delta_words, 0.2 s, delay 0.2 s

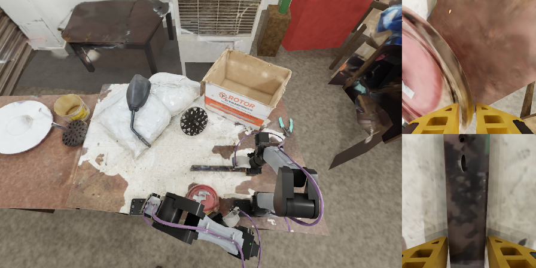R 225 892 268, -20 98 0, 1 0 100, 29. L 43 864 45, -31 85 43, 44 53 -73, 9. Camera 950, 0 89 46, 100 0 0

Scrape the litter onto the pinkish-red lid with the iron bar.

R down 2 near 3 tipnear 1 cw 2 close 29 L left 1 down 4 away 28 tipright 2 close 9
